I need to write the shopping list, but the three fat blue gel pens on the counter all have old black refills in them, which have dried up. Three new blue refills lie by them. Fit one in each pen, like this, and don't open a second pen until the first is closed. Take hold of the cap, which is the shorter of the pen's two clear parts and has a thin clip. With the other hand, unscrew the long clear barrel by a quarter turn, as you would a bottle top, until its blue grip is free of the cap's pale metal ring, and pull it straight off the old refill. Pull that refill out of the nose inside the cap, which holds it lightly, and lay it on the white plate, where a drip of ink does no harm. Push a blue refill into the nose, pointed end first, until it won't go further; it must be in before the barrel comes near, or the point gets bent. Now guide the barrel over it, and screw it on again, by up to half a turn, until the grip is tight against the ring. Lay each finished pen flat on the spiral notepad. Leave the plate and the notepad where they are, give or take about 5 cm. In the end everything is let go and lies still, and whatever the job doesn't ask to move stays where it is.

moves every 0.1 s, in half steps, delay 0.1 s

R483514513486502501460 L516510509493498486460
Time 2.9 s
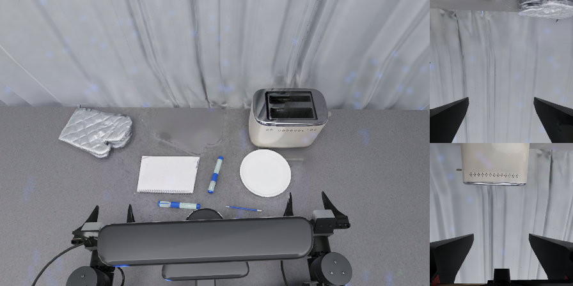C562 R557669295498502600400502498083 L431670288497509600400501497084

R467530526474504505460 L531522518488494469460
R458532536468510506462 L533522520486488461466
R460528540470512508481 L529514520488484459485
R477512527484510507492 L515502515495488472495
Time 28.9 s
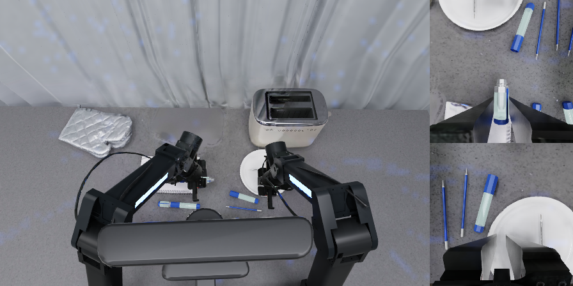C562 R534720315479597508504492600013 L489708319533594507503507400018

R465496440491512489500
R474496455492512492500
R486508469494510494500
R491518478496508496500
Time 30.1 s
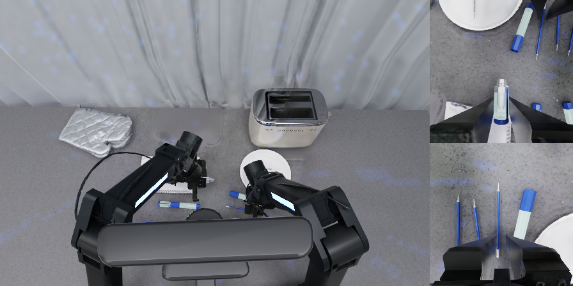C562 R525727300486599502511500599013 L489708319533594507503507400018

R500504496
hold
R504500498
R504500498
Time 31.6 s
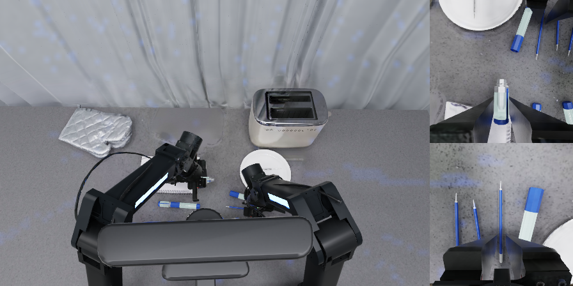C562 R525731300488599501513501599013 L489708319533594507503507400018

R500510502
R500508502
R500508500
R500508500
R500508500500500500486
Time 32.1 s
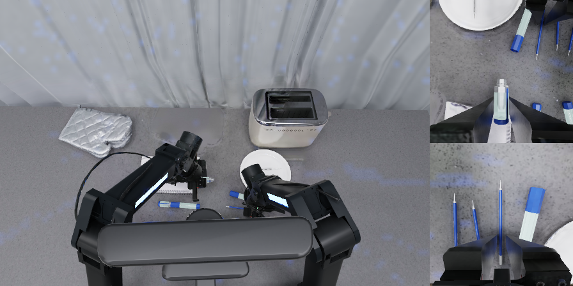C562 R525731300488599501513501599013 L489708319533594507503507400018

R500508500502500500486
R502508504
R502508506
R502508506
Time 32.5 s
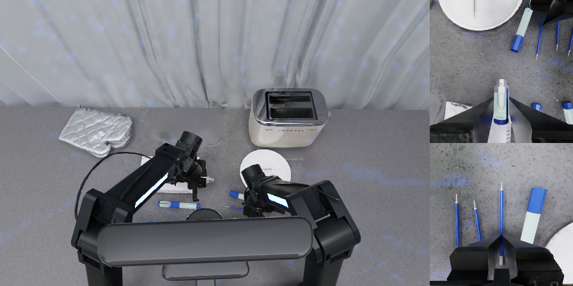C562 R525731299487599500513501599003 L489708319533594507503507400018

R502508506
R501472510508500500497
R501438514514498501497
R501432524528496501497
R501450528536494502497
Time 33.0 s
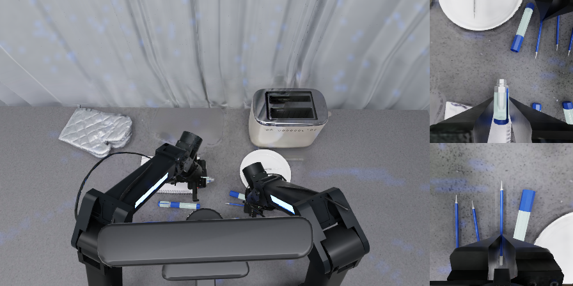C562 R525725301487599507513495599003 L489708319533594507503507400018

R500470534542494502497
R496474542546494502497
R494476546548494502497
R494474548548492502497
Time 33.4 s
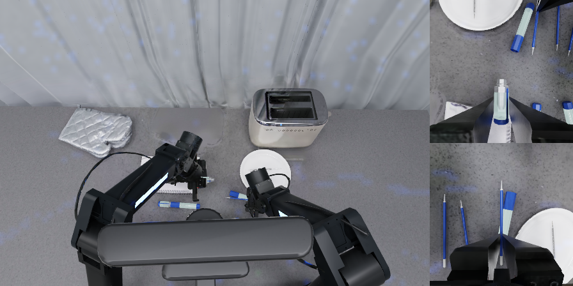C562 R525720305486595529510472595003 L489708319533594507503507400018

R493472550548492504497
R494470548550492505497
R490468548550492503497
R487464549550492503497
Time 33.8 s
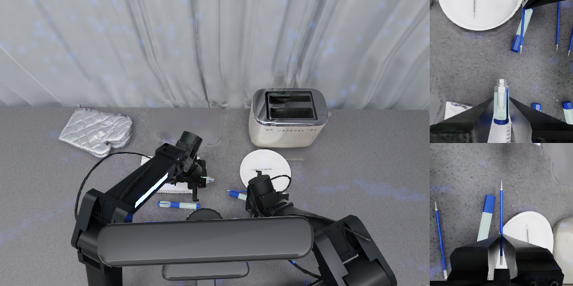C562 R525717312483583553507448585003 L489708319533594507503507400018

R480466539540494502497
R479474527528496501497
R479480519518498501497
R483484513514498501497
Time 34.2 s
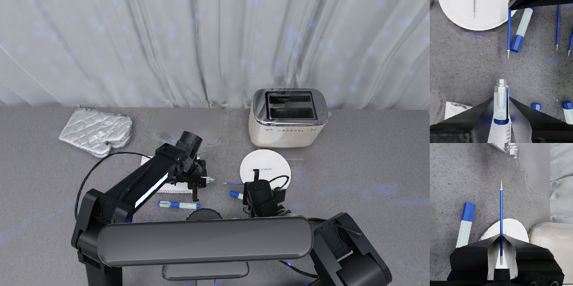C562 R522713317480571568506432573003 L489708319533594507503507400018

R483486511512498501497
R483486511512498503497
R485486511512498503497
R488486509510498503497
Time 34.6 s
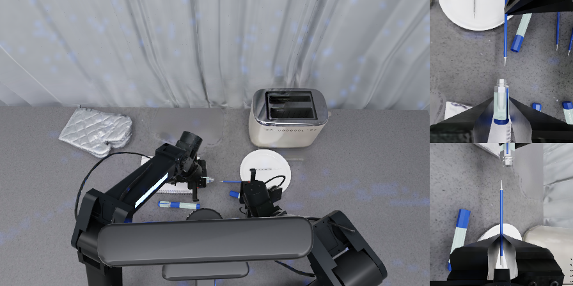C562 R519712319479566572506427569003 L489708319533594507503507400018

R494490508508500500497
R496494506
R498494504
R498494504
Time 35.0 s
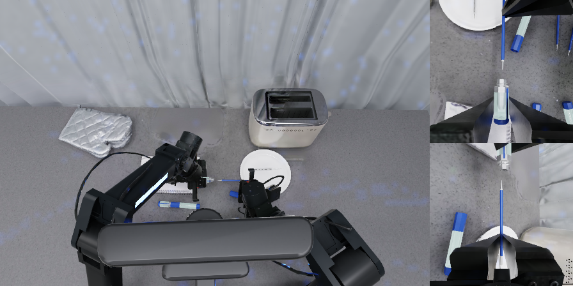C562 R518711319480565573505426567003 L489708319533594507503507400018

R498494504
R498494504
R500496504
hold
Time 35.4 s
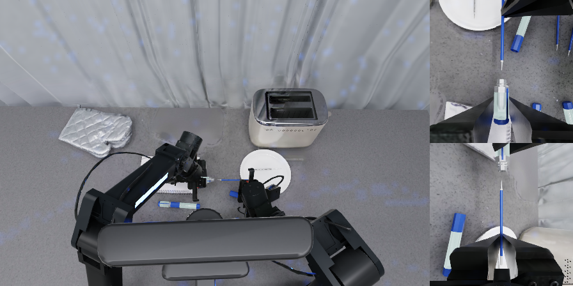C562 R518711319479564574506425566003 L489708319533594507503507400018

hold
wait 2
R496498498500500498506
R490496495500502496500
R480496495
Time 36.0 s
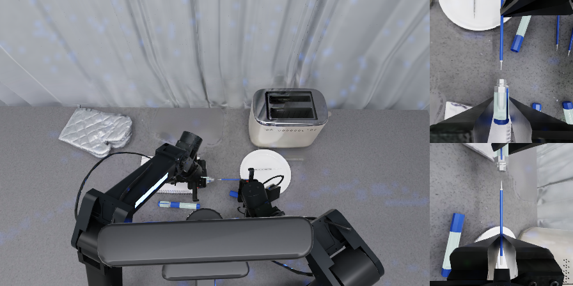C562 R517710319480564574505425566003 L489708319533594507503507400018

R474494497
R468494498
R464498498
R464500496
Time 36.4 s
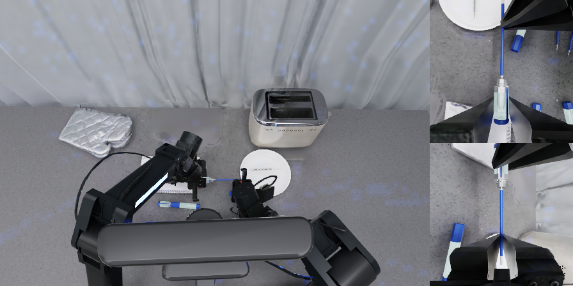C562 R512709319481563575504424565003 L489708319533594507503507400018

R470500496
R476500497
R488502497
R488502497
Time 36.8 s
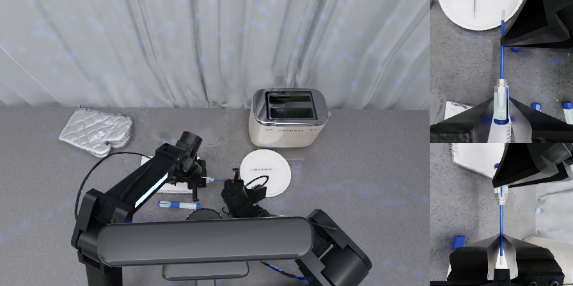C562 R507709319481564575504424565003 L489708319533594507503507400018

R484500497
R482500497
R478500497
R476500497 L504500498
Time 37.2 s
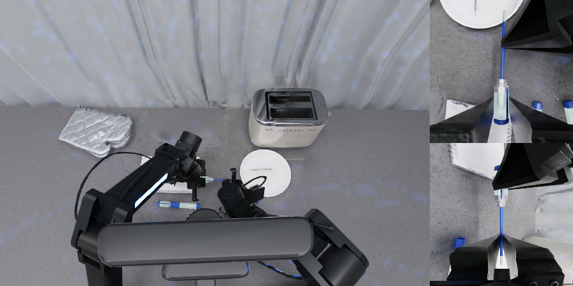C562 R505709319483564575504424565003 L488709320532594508503507400018

R478500495 L506498498
R484500495 L506498496
R486500495496496504500 L506498496
R486500497496496504500 L506498496
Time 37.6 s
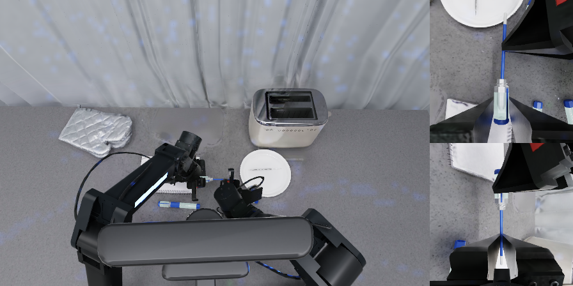C562 R504709319484564576505424565003 L488709320532594508503507400018

R486500497498496504500 L506498496
R486500495498496504500 L506498498
R486498497498496504500 L506498498
R486500497498496504500 L506498498
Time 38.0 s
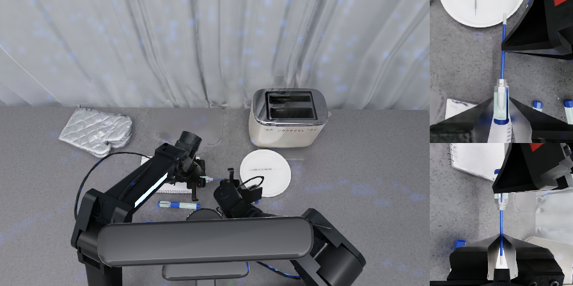C562 R504709319485564575504425566003 L488709320532595508503507400018

R488498497500496504500 L506498498
R488498497500496504500 L506498498
R488498497500496504500 L506498500
R490498497 L506498500
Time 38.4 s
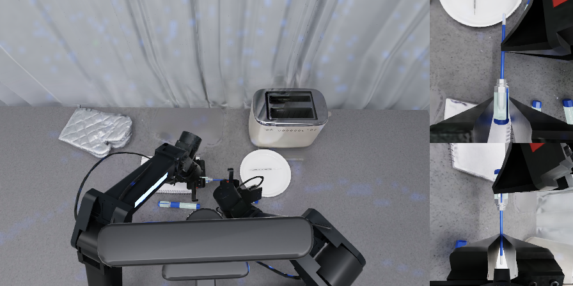C562 R503709319483565574505425566004 L489709319533594507503506400018

hold
hold
hold
R498498500500498500528
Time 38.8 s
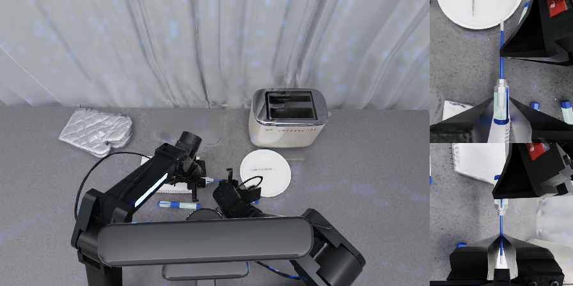C562 R503709319483565574505425566003 L489709319533594506503506400018

R498500500500498500528
R510502503500504496519 L488504505502498506490
R524504505502508492500 L472510509501494512490
R522504505500508492500 L476508507501496510490
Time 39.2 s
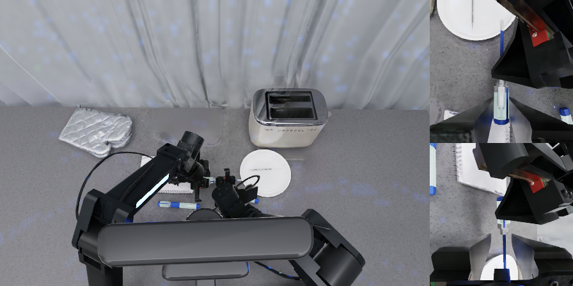C562 R500708318478564574505425566031 L491708319536593506502506400018

R514502503500504496500 L486506503500498506490
R508502502 L492504502
R534500502 L496504500
R560498505
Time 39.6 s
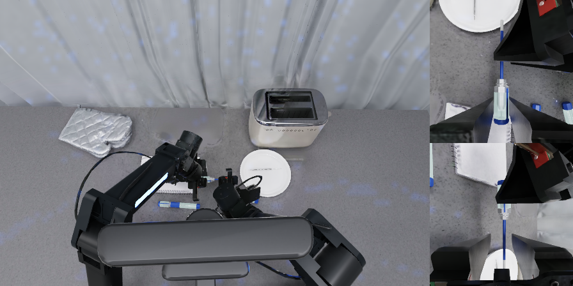C562 R503709318481565574504425567031 L490708319534594507502506400018

R558498507
R554498503496500502500
R560502499490500503500
R552504499490500503500
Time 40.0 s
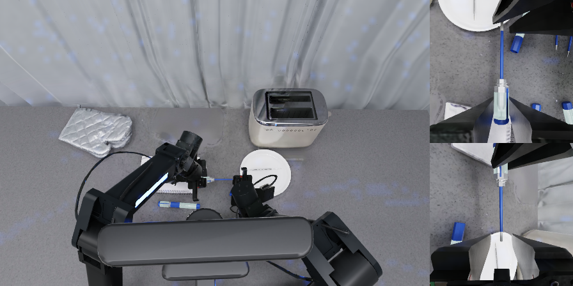C562 R517709319483566573506427568031 L489708319534594507502506400018

R528512491478500507500
R509516484467502510500
R505520480459508514500
R503524476457510514500
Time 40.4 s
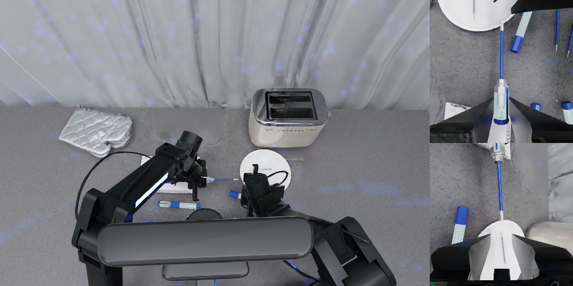C562 R521711318481577561511440579031 L489708319533594507502506400018

R501524476455510514500
R501526474455510514500
R503528472453510514500
R503528472455510514500
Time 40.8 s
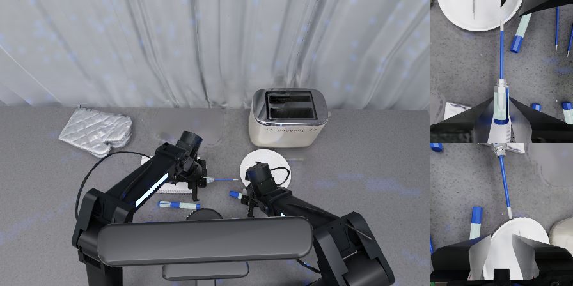C562 R522714316478587544519459589031 L489708319533594507502506400018

R501528472455510514500
R501528472455510514500
R501528476463508510500
R499524480476506507500
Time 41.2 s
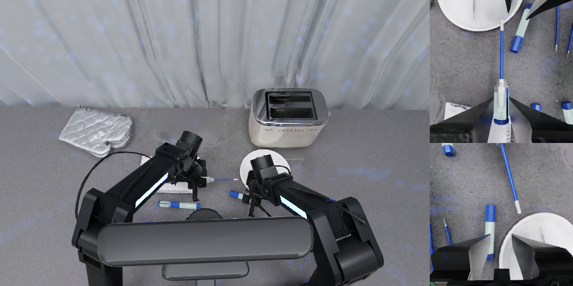C562 R522719313473594521527487596031 L489708319533594507502506400018

R499522486484504505500
R499518490486504505500
R500516492488504505500
R499516490488504503500
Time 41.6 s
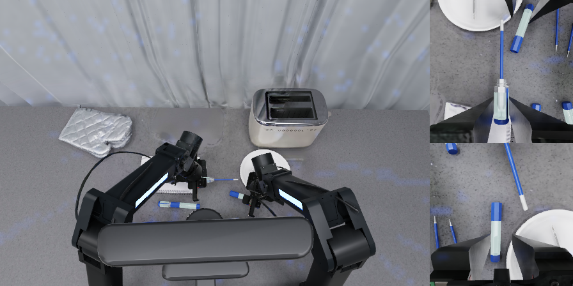C562 R522722311471595514528494596031 L489708319533594507502506400018

R499516490488504503500
R498510492490504503500
R498506494494504502500
R498502494
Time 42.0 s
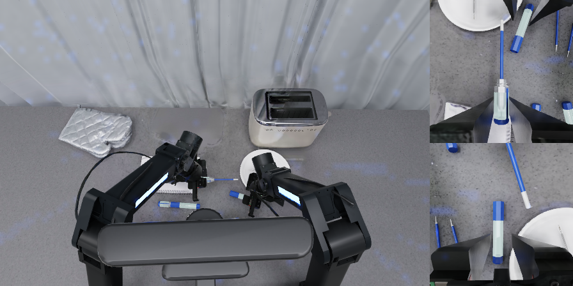C562 R522724311471595511529498596031 L489708319533594507502506400018

R498502494
R498502494
R498502494
R500502494
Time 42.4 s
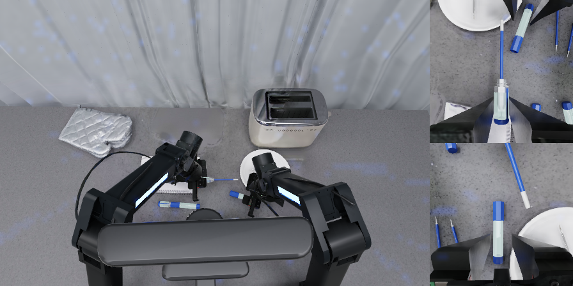C562 R522724311471595511530499595031 L489708319533594507502506400018

R500502496
hold
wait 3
R500510500
R500518500498502502500
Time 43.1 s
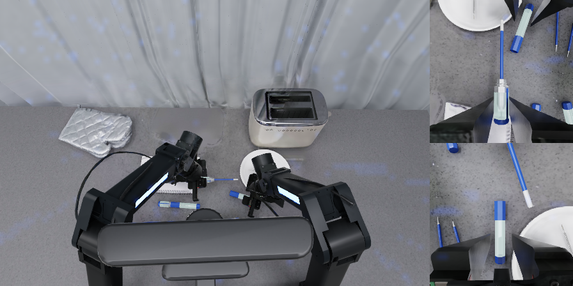C562 R522725310470595509530500595031 L489708319533594507502506400018

R500524500
R500524502
R500522504
R500518504
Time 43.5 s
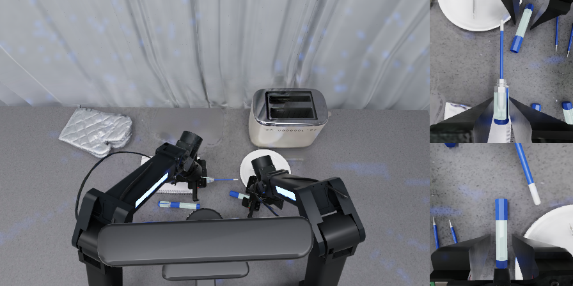C562 R522730309470595508531501595031 L489708319533594507502506400018

R500512504
R500506504
hold
hold
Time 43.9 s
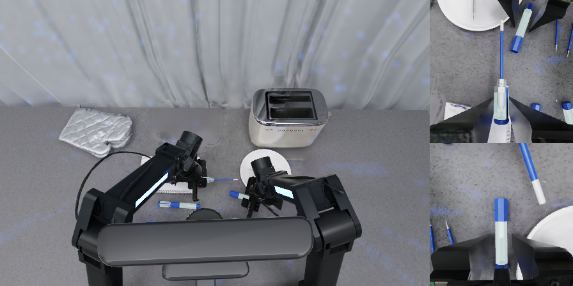C562 R522731310470595508531501595031 L489708319533594507502506400018

R502500502502500500468
R502500502502500500468
R502500502502500498481
R502500502502500498484
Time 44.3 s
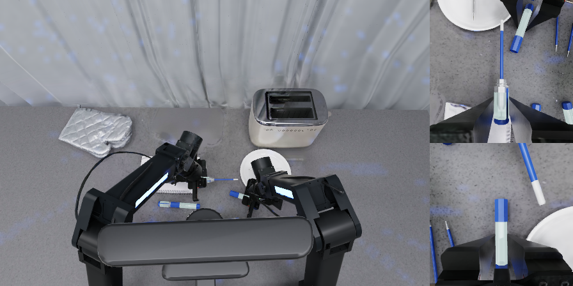C562 R522731310469595509531501595016 L489708319533594507502506400018

R504500500500500498484
R504502500500500498484
R506470502506498498490
R508436506512496497490
R511434513524492499490
R515456513532488500490
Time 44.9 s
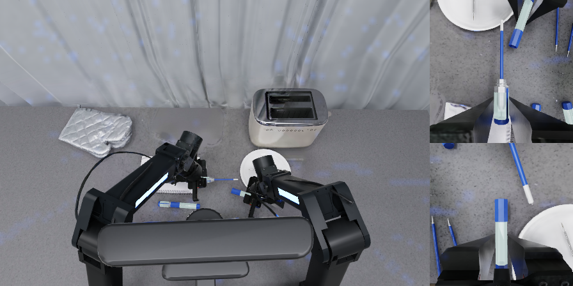C562 R524723311471594516530493595017 L489708319533594507502506400018

R517476515538486498490
R515476523542486498490
R513478529544486500490
R513478529546486500490
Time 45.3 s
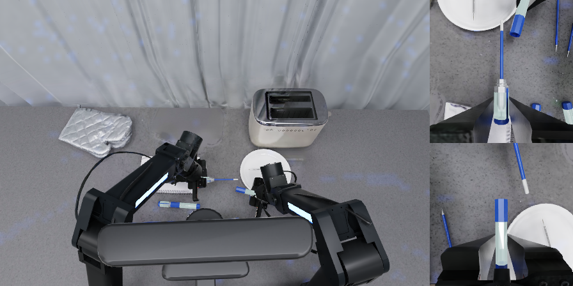C562 R528721312472590532523474594017 L489708319533594507502506400018

R513478529546484498490
R512476531548484498490
R512476533548484498490
R512474533548484498490
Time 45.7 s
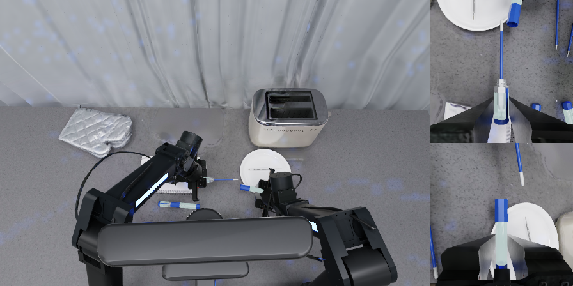C562 R532720315470580552516451586017 L489708319533594507502506400018

R508472530548482498490
R507470528548482498490
R493458526546482500490
R483448525544482500490
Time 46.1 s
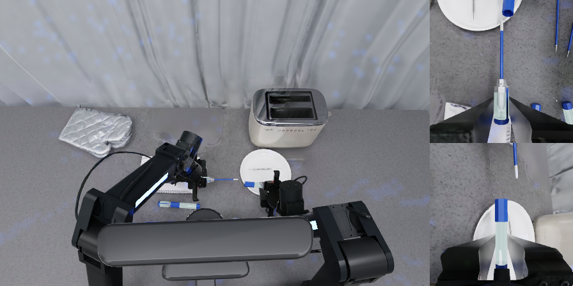C562 R535717319467564570508428569017 L489708319533594507502506400018

R483460519530488500490
R487476511516492501490
R490488503506494500490
R492492502504494500490
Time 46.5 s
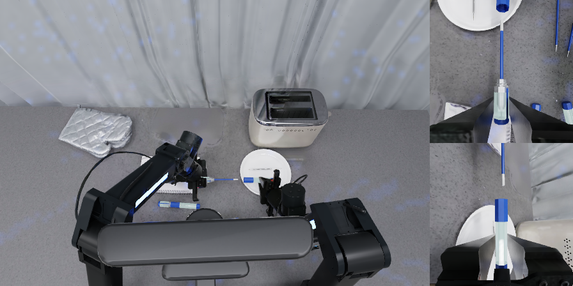C562 R534713321464556575506421561017 L489708319533594507502506400018

R492492502504496500490
R492492502504496500490
R494492504
R496494502
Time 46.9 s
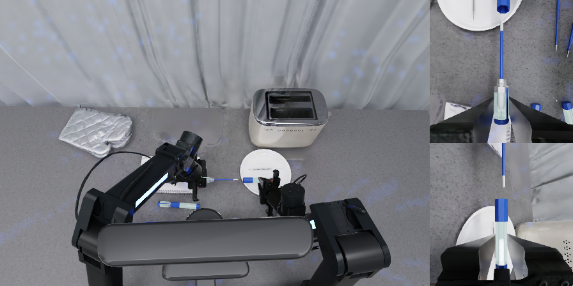C562 R533712321464555575505421561017 L489708319533594507502506400018

R498494502
hold
hold
hold
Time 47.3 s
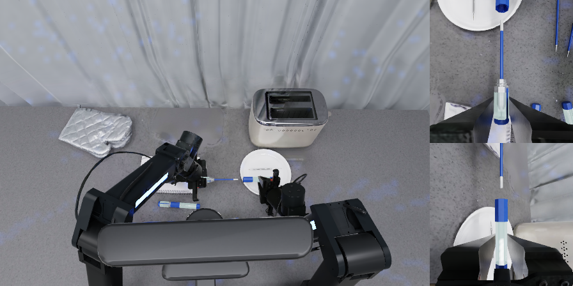C562 R533712321463554576505420560017 L489708319533594507502506400018

hold
R492500500500498502490
R482498499
R474498499
R472498499
R462498500
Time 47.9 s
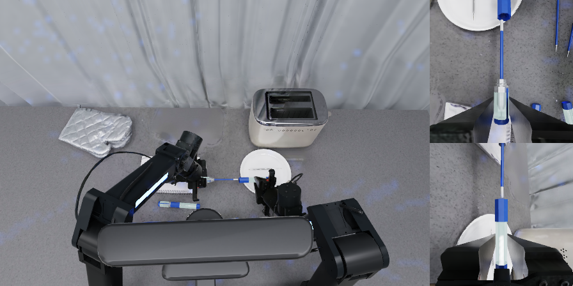C562 R529711320461554575503420560017 L489708319533594507502506400018

R450496501
R446496499
R456502498
R464504498496504502490
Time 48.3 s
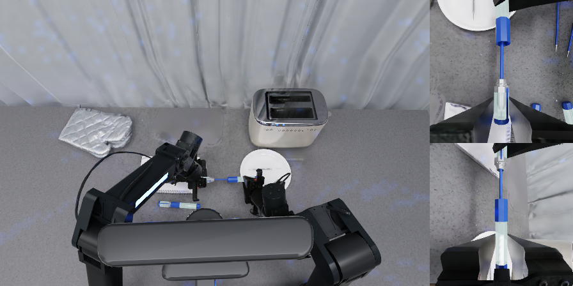C562 R518710320460553575503419559017 L489708319533594507502506400018

R476504499
R480504499
R484506499
R484506499
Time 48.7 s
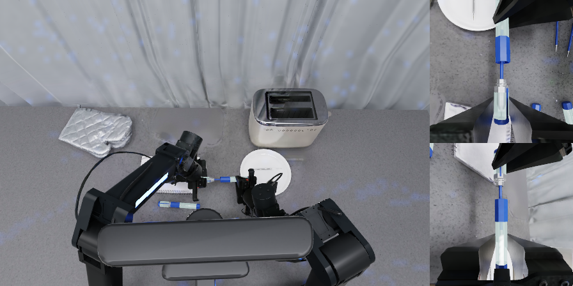C562 R513709320460553575504420559017 L489708319533594507502506400018

R488504497
R488504497
R488504499
R488504499
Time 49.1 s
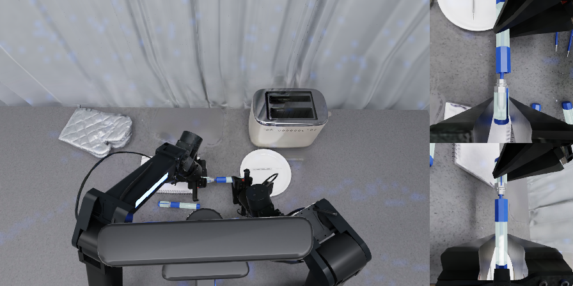C562 R510709320460553575504420559017 L489708319533594507502506400018

R494506500
R500506500
R502506500
R502506498
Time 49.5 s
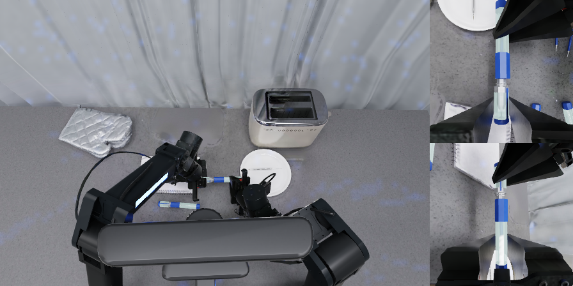C562 R509709320461553575504420560017 L489708319533594507502506400018

R502506498
R502506500
R502504500
hold
hold
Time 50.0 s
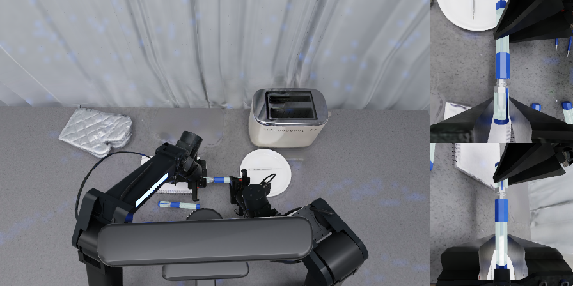C562 R509710320461554575505420560017 L489708319533594507502506400018

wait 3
R498500500
R496498500
R496498500
R496498500
R496498500
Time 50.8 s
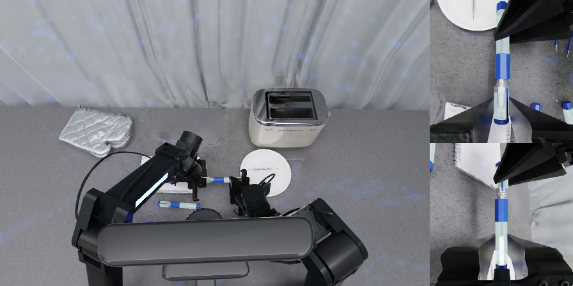C562 R508710320462554575505420560017 L489708319533594507502506400018

R496500500
R496500500
R496498502
R494496502
R492498500
